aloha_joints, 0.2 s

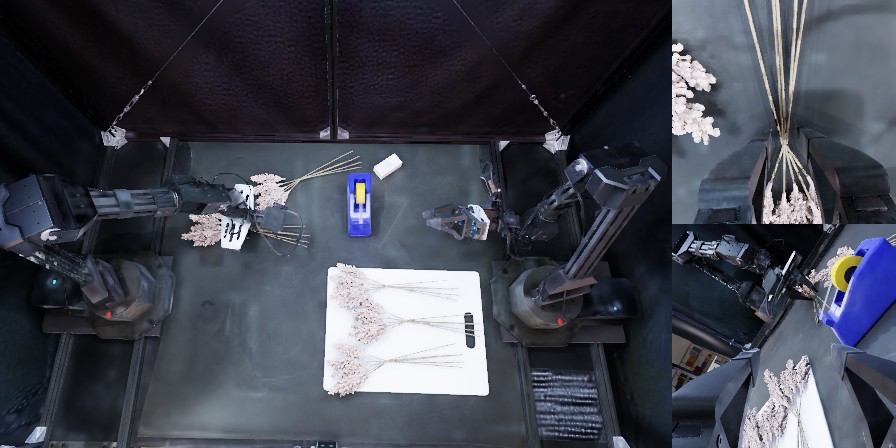R joints -76 19 72 -69 -92 54, 161 -215 121, 10 100 0, 58 -5 -81, 54. L joints 32 4 41 1 39 38, 169 214 13, 6 -7 -100, -99 13 -7, 19. Camera -168 -18 971, 34 1 -94, 2 -100 0
[0.565, 0.078, 0.707, 0.017, 0.685, 0.667, 0.34, -1.328, 0.325, 1.258, -1.211, -1.598, 0.944, 0.98]

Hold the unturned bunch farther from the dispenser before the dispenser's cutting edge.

[0.554, 0.044, 0.671, 0.006, 0.764, 0.663, 0.00, -1.328, 0.325, 1.258, -1.211, -1.598, 0.944, 1.00]
